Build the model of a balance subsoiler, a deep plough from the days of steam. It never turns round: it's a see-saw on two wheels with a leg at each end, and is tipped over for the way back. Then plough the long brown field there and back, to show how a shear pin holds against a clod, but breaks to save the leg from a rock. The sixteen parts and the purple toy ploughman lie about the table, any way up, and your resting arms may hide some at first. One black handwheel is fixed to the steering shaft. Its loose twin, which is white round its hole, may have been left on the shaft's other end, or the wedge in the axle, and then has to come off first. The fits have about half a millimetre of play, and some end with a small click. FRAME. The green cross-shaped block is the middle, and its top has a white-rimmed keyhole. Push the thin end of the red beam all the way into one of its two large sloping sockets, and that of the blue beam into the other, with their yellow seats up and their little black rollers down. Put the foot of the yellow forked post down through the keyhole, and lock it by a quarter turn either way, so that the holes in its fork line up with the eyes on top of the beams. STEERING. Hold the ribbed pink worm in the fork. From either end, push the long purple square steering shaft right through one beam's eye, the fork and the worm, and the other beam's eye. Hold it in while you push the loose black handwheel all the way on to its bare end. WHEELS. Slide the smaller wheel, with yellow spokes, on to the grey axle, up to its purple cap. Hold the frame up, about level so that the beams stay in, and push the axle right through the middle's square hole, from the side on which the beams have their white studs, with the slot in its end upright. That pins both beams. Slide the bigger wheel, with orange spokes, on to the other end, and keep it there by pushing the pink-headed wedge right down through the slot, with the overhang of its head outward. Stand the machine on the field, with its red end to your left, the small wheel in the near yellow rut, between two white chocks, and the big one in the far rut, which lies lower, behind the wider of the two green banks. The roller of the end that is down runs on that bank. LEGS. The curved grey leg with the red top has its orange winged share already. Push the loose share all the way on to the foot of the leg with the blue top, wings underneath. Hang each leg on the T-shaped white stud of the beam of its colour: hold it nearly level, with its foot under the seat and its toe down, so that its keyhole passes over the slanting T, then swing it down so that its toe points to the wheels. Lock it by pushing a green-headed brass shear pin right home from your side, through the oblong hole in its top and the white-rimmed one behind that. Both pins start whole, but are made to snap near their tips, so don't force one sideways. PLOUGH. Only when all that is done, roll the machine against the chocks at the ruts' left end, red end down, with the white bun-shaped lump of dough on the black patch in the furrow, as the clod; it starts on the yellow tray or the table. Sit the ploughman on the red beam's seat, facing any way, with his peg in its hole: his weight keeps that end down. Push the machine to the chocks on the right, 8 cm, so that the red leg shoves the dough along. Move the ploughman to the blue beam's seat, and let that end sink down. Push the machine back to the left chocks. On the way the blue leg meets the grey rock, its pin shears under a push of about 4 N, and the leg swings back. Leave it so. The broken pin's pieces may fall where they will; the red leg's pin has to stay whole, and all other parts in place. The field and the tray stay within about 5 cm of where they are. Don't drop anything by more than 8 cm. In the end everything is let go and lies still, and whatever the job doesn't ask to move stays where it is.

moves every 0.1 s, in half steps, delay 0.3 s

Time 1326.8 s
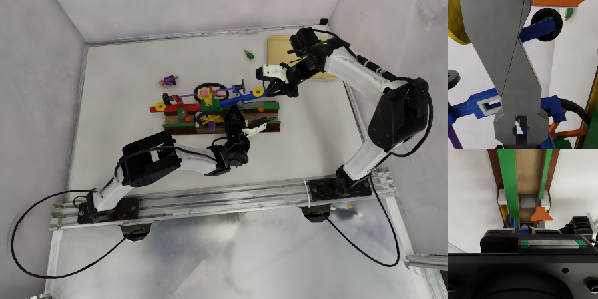C569 R533682370439579496504498400013 L505687362497503600504600497020

hold
L504504501
L504504501500500502490
L504504503
L503502506
L501500508
